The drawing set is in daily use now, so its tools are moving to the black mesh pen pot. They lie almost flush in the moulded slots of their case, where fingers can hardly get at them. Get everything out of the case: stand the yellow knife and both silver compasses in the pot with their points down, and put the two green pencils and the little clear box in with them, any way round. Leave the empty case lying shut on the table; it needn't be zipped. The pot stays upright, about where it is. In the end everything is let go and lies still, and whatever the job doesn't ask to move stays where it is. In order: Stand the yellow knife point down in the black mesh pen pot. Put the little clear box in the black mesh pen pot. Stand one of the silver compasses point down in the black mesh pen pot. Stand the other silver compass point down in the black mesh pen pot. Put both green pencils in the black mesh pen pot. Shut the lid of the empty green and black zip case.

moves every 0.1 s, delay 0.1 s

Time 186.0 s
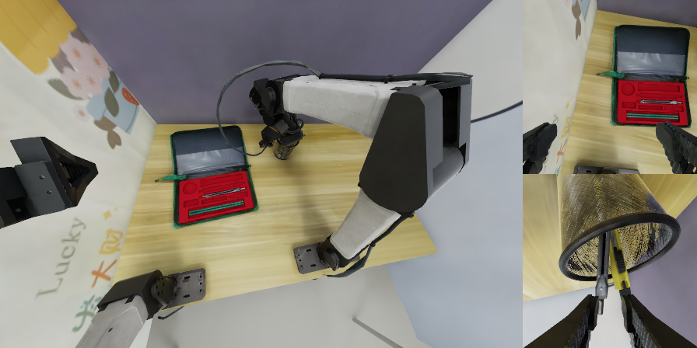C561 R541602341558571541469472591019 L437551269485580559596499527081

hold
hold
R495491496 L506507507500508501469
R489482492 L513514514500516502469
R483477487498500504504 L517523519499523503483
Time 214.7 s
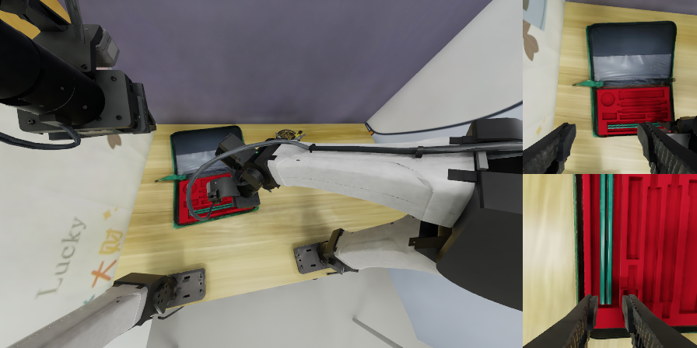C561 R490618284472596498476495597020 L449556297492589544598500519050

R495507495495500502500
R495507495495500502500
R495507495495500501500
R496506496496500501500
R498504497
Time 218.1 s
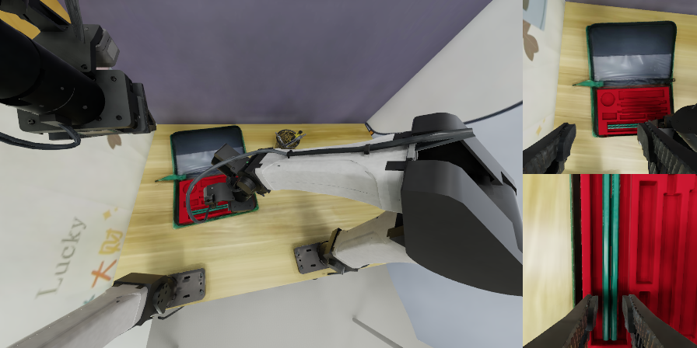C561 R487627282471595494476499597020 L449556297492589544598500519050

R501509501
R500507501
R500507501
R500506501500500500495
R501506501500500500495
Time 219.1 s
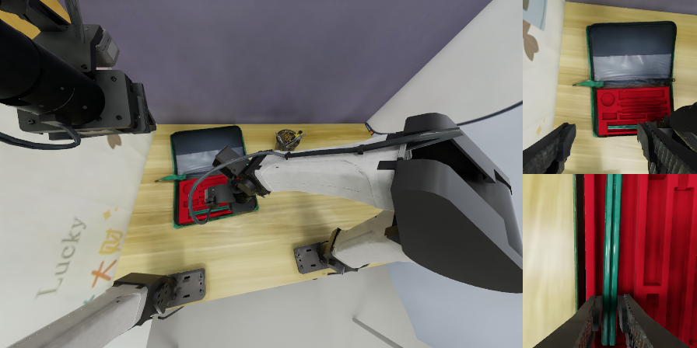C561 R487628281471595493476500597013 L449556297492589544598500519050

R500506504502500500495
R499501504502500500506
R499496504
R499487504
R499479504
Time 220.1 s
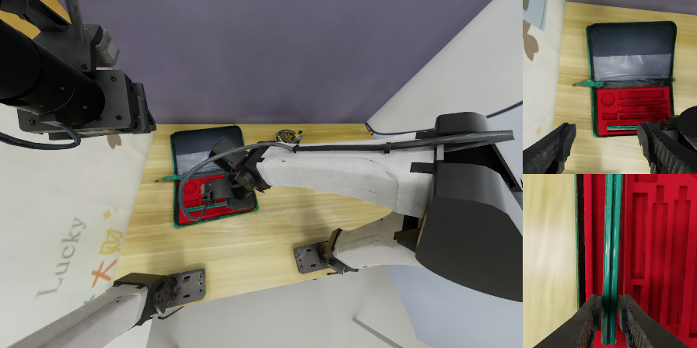C561 R486620282471596494476499597013 L449556297492589544598500519050

R500489500
R498488501
R497488502
R496488503501500503500
R496490503501500503500
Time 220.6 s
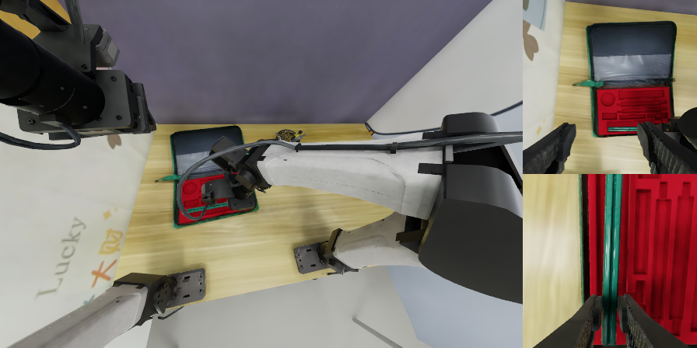C561 R487619282472596494476499597013 L449556297492589544598500519050

R497494502
hold
hold
hold
R508483506503499496500
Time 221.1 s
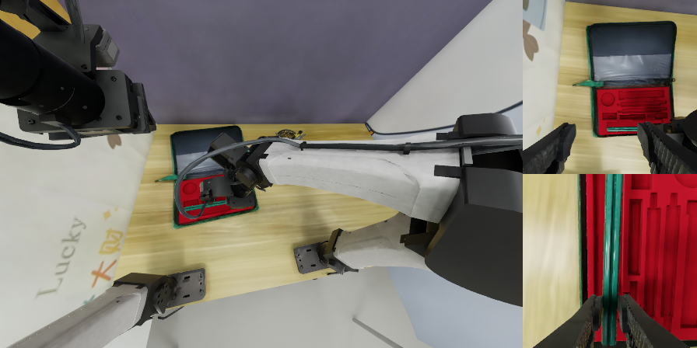C561 R486617282471595495476498597013 L449556297492589544598500519050

R516466514505498492500
R524455522509497487500
R534455527512496482500
R545465526512495476500
R552473525512495472500
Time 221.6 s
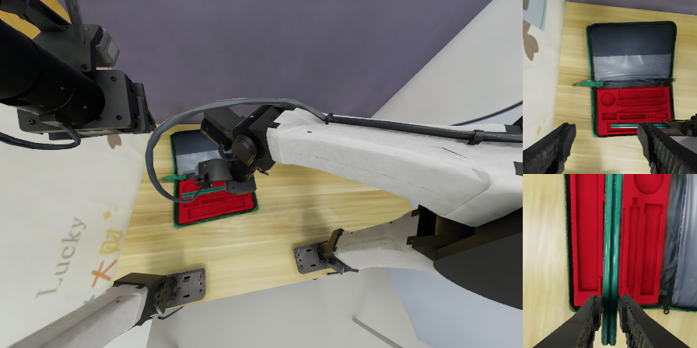C561 R490600291479598506474489596013 L449556297492589544598500519050

R555477527512495470500
R555478530512495470500
R553482530511495471500
R550486529510495471500
R542492523508495475500
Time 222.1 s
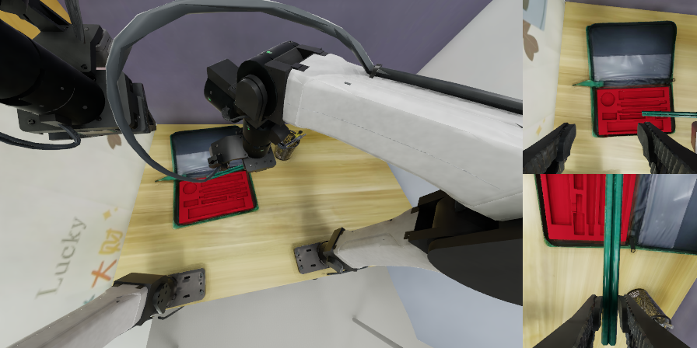C561 R505588303504597523467479592013 L449556297492589544598500519050

R540491524508495476500
R540489526508495476500
R535489526508496478500
R536488528508496477500
R537488528509495477500
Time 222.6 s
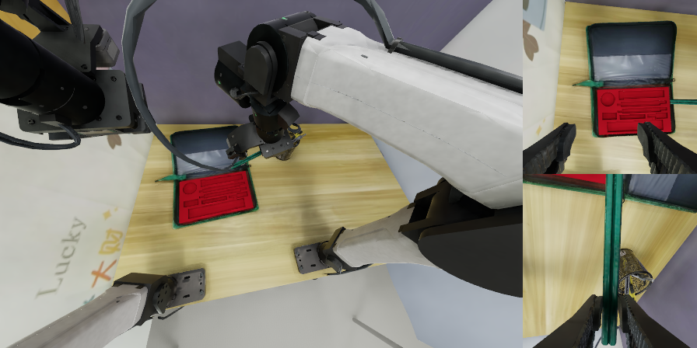C561 R517581313523590536458475588013 L449556297492589544598500519050

R535490526508496478500
R536488528508496478500
R536486530509495477500
R533486529509496479500
R533486531510496478500
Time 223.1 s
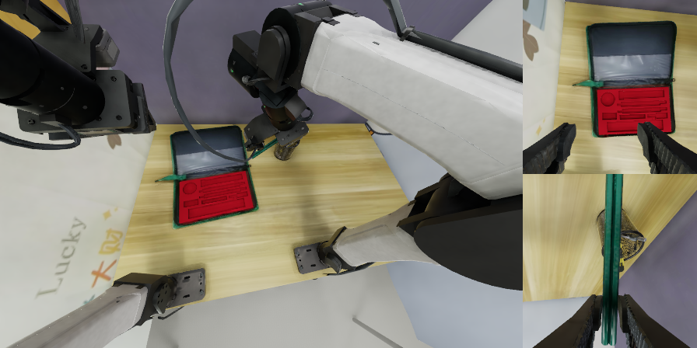C561 R528577321537581546451475584013 L449556297492589544598500519050

R533485533511495478500
R531487531510496480500
R534488532510496479500
R533489531510496480500
R533488530510496480500
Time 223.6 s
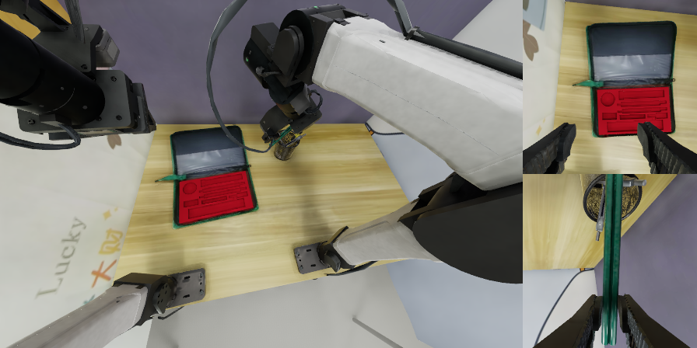C561 R538573332549567556444476579013 L449556297492589544598500519050

R523490521508497485500
R519492519507498487500
R516495518506498489500
R519498517505499489500
R518498515505500490500
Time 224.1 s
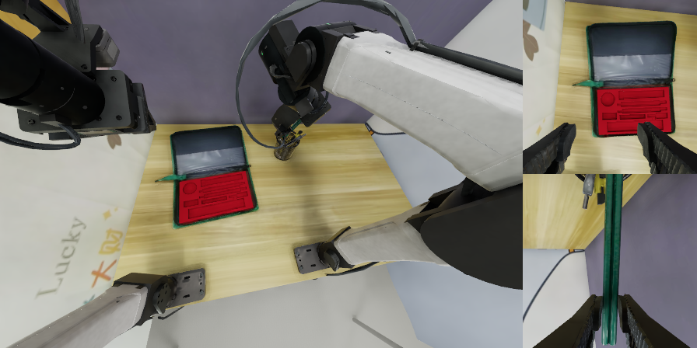C561 R545572339554558561438477575013 L449556297492589544598500519050

R515497513505500491500
R513497511505500492500
R513497509504500492500
R513497508504501493500
R513498508503501493500
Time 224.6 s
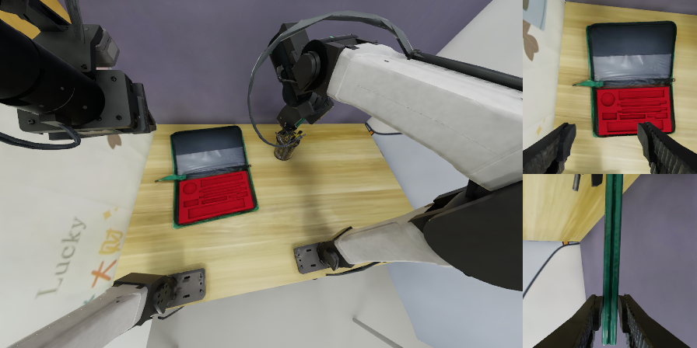C561 R548572343555553564436478573013 L449556297492589544598500519050

R512498507503502493500
R510499504502502494500
R509499502502502494500
R508500501502502495500
R508501500502502495500
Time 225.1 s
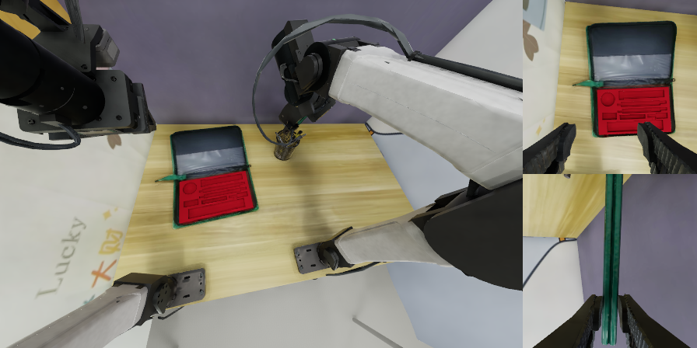C561 R549571345555552566435477572013 L449556297492589544598500519050

R508500500501502495500
R508500499501503495500
R507499500501502496500
R505500500501502497500
R503501500
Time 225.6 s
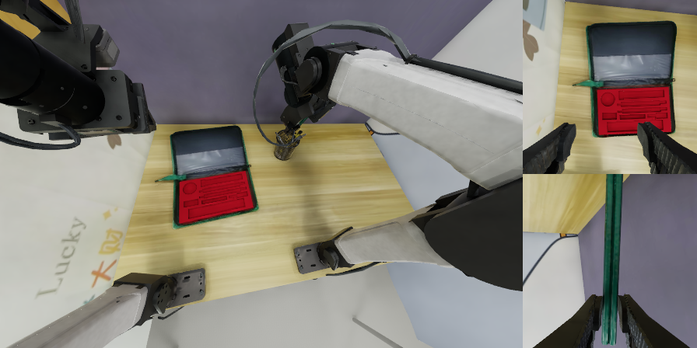C561 R551572345558549565435479573013 L449556297492589544598500519050

hold
hold
hold
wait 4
R497512499
R495522498
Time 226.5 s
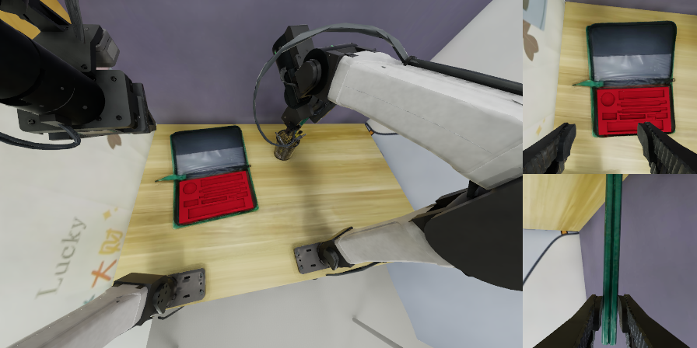C561 R552573345559548565436480574013 L449556297492589544598500519050

R492532499
R489534502
R486534504
R486536505
R490528505
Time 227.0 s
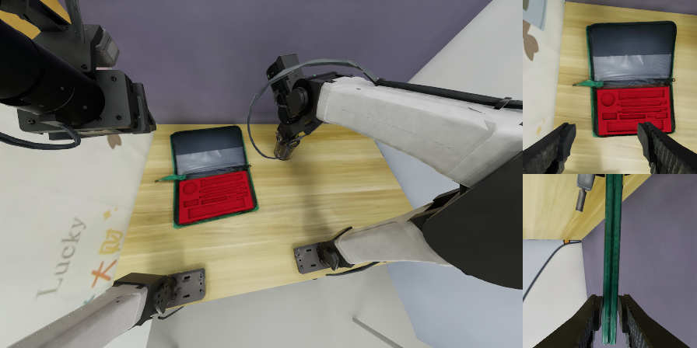C561 R549584344559548565436479574012 L449556297492589544598500519050

R491525504
R492523503
R492522503
R493522502
R494520502
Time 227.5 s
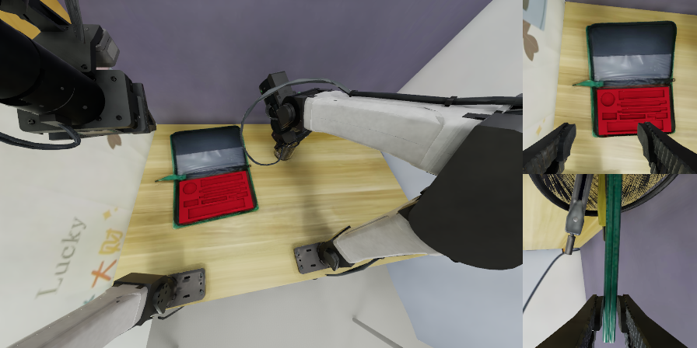C561 R547591345559548565436478574011 L449556297492589544598500519050

R495518501
R494517501
R495514500
R495515500
R495516500
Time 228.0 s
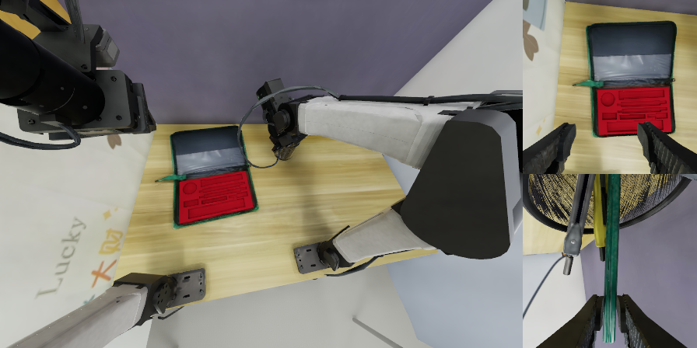C561 R546594346559548566436477574011 L449556297492589544598500519050

R495517500
R496515499497499499514
R497512499497499499512
R497510499498499499507
R496508500
